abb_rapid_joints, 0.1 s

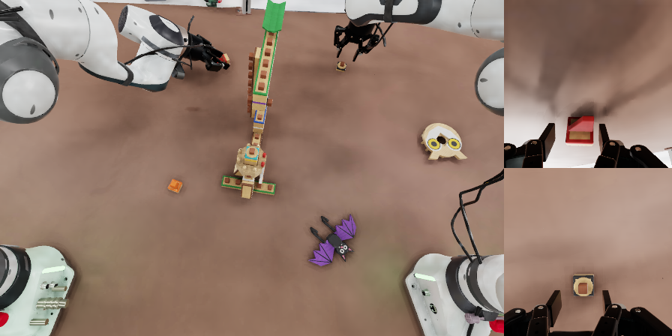R joints 14 51 0 -74 1 125 29, 722 -339 62, 0 0 -100, -26 -97 0, 52. L joints -25 58 -6 -78 -75 156 -76, 714 92 24, 29 -66 -69, 91 41 0, 53. Camera 5 1 790, 37 -2 -93, 2 -100 3
T_ROB_R: MoveAbsJ [14.0,50.7,-0.5,-74.3,0.9,125.0,29.2], vmax, fine, tool0;
T_ROB_R: g_MoveTo 52.4;
T_ROB_L: MoveAbsJ [-25.2,57.9,-6.1,-78.2,-74.7,156.3,-75.5], vmax, fine, tool0;
T_ROB_L: g_MoveTo 53.4;

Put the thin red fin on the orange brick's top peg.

T_ROB_R: g_MoveTo 53.1;
T_ROB_L: MoveAbsJ [-26.7,59.2,-4.6,-76.4,-72.7,156.5,-78.7], vmax, fine, tool0;
T_ROB_L: g_MoveTo 53.8;
